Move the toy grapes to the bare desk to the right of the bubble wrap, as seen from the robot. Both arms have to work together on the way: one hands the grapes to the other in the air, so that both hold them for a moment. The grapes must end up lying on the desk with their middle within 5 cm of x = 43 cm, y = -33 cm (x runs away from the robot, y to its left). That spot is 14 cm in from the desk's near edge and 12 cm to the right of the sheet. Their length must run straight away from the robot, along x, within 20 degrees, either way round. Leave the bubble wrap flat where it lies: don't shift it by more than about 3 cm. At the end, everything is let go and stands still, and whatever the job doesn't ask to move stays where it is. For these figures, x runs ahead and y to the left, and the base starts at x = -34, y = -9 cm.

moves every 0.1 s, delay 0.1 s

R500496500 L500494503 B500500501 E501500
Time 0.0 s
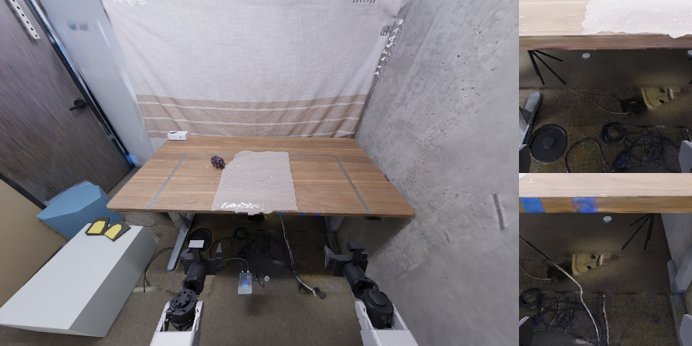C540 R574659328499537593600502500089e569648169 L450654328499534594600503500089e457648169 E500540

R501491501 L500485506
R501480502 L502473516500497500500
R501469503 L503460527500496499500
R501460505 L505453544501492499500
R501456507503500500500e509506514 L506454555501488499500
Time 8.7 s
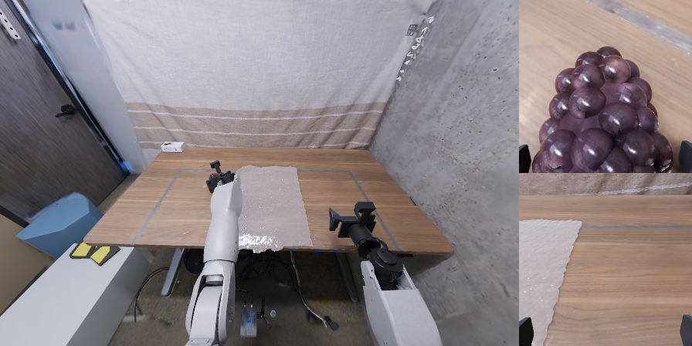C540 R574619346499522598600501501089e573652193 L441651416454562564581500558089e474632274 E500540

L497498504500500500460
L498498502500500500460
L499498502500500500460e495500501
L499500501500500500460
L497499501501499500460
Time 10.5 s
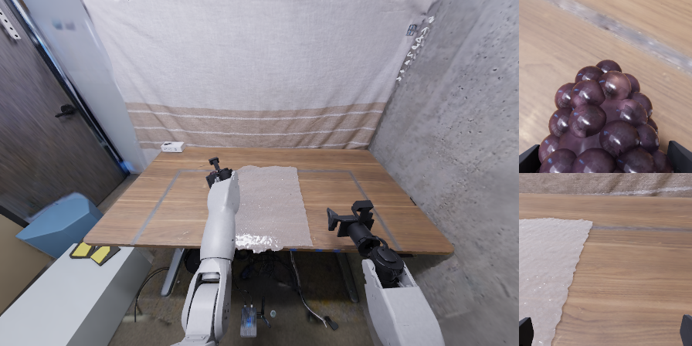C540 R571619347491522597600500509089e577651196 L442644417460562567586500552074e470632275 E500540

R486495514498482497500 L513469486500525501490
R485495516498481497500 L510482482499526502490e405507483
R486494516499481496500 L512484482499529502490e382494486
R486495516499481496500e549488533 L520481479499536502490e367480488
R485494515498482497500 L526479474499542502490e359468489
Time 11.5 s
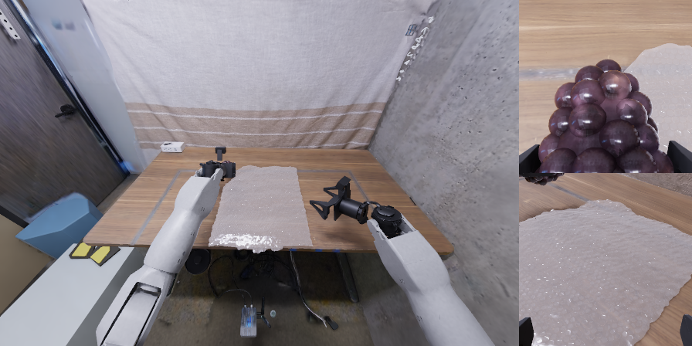C540 R552616360435530569572498569089e613642226 L458625412509558581600499490074e425629270 E500540

R489492518499482497500 L545489444495569503490e374400504
R487492518499482497500 L543492439495571504490e389400507
R488491518499482497500 L540493436495571504490e406403511
R488490518499482498500 L536495434495570505490e425410515
R488489518499482498500 L530496436495567506490e446421519
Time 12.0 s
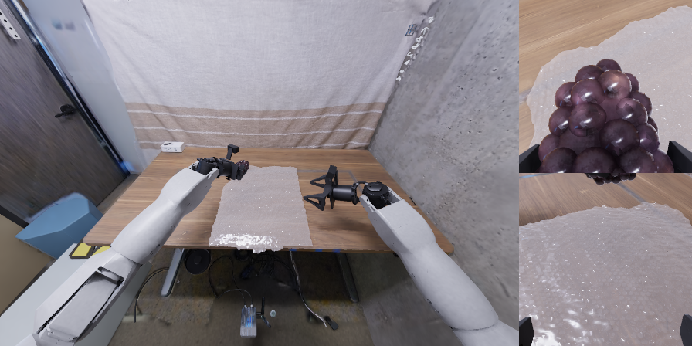C540 R544614366417535543545498589089e623631246 L477620404549556567581499441074e403613274 E500540

R488490517499483498500 L529495440496563506490e467435523
R493492513500488498500 L516497454497548506490e479452518
R492491515500488498500 L520496458498544505490e494464522
R488494512499485498500 L527494466499537503490e506476523
R487494515499484498500 L534492475501530502490e516487524
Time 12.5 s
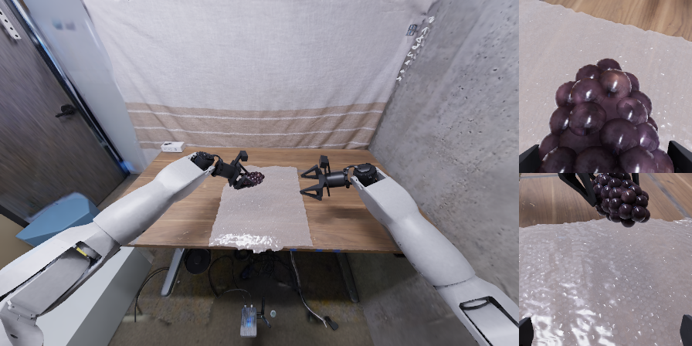C540 R539612371409538518519500598089e622623263 L489620384577560519525499403074e393596280 E500540

R490490516500488499500 L536492484502518500490
R490490513500491499500 L537496485501511499490
R493494508500494499500 L527500486500506500490
R495499504499496499500 L517501492
R498500502 L508500497
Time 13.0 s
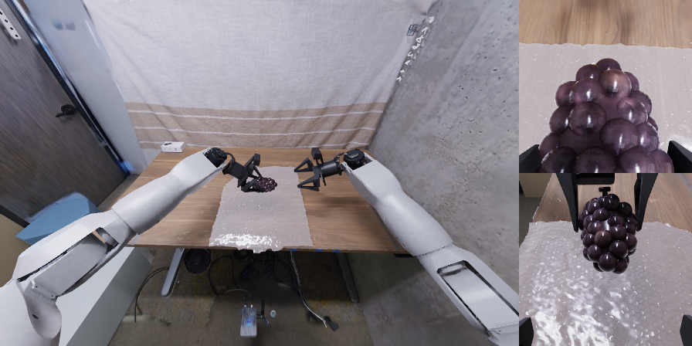C540 R535609376408540501502500600089e618616276 L502619376579561500500500400074e399593287 E500540

L503500500
hold
hold
hold
hold
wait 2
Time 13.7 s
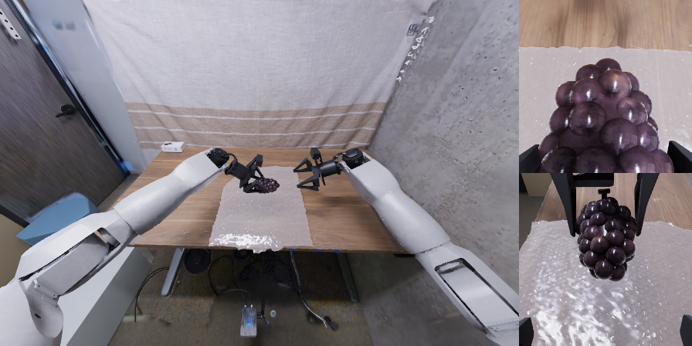C540 R534609376409541500501501600089e617615277 L504619376579561500500500400074e399593287 E500540

hold
R496502500
R492503500
R482507500501499500500
R474509501501499499500
R466511501
R462511501500500499500
R465511501
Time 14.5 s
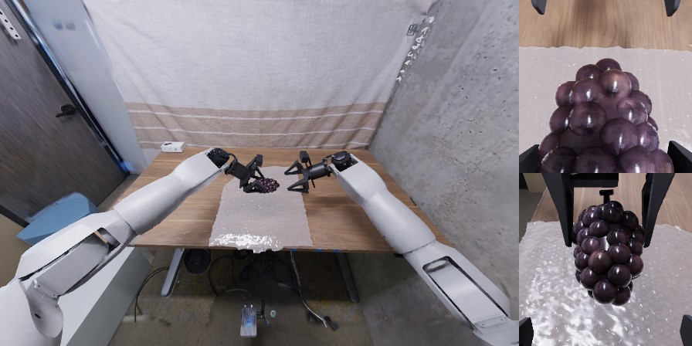C540 R524614376409542499499500600089e612617279 L504619376579561500500500400074e399593287 E500540

R470511501
R478509501
R483508501
R489505501
R493503501
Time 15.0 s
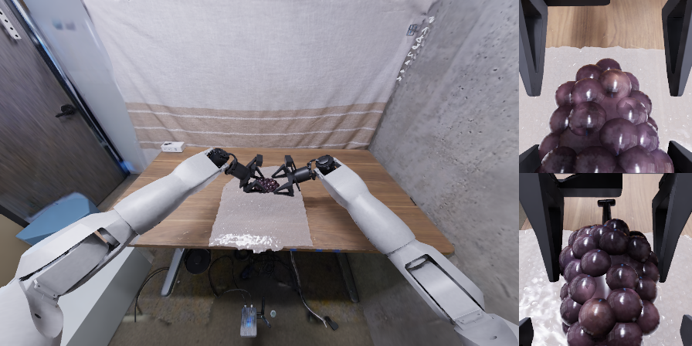C540 R511618376410543499499500600089e605620281 L504619376579561500500500400074e399593287 E500540

R497502501500501500460
R499501501500501500460
R500501501500501500460
R500501501500500500460
R500501501500500500460
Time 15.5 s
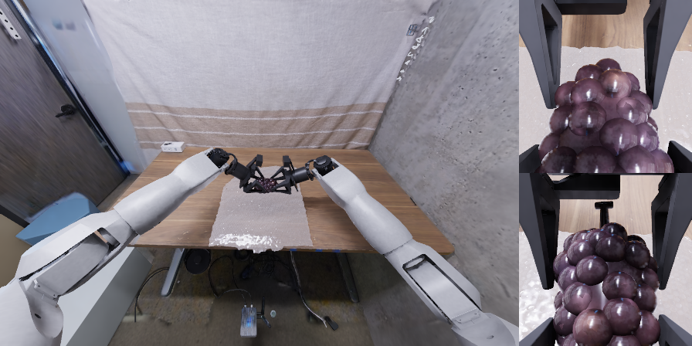C540 R510619376409542499499500600061e604620281 L504619376579561500500500400074e399593287 E500540

R500501500500500500460
hold
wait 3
L500500500500500499516
L500500500500500499516
L500500500500500500515
